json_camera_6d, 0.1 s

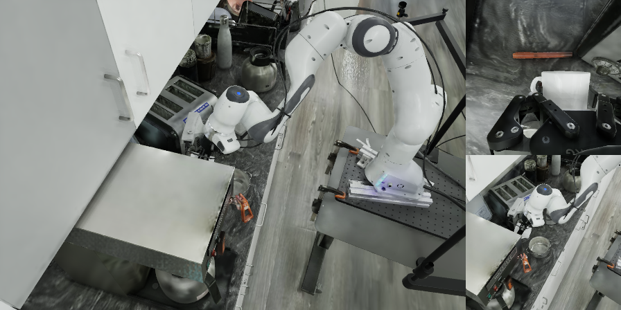R -125 33 1166, -42 61 67, 10 -71 70, 70. Camera 989, 1 -64 -77
{"arm": {"position": [-0.125, 0.033, 1.166], "rotation": [-0.903, -0.357, -0.239, 0.096, -0.709, 0.698], "gripper": 0.070}}

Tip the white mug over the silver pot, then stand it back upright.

{"arm": {"position": [-0.101, 0.012, 1.114], "rotation": [-0.787, -0.480, -0.389, 0.126, -0.741, 0.660], "gripper": 0.030}}
